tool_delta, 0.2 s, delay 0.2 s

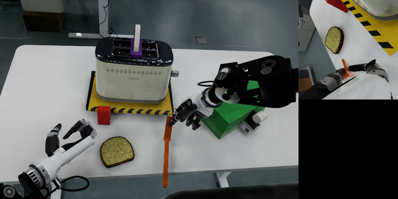R 134 613 416, -72 64 -26, 42 71 57, 3, tips 15 137 180, 21 163 202, 3 129 154, -17 138 147, -37 148 142. L -138 567 367, -23 18 96, 97 -2 24, 51, tips -29 95 198, -32 179 206, -4 124 152, 14 136 145, 32 148 139. Camera 690, 9 77 63, 99 -12 0

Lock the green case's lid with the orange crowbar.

R479442520530527523497l500500500 L500500500500500500505t500501500i500499500
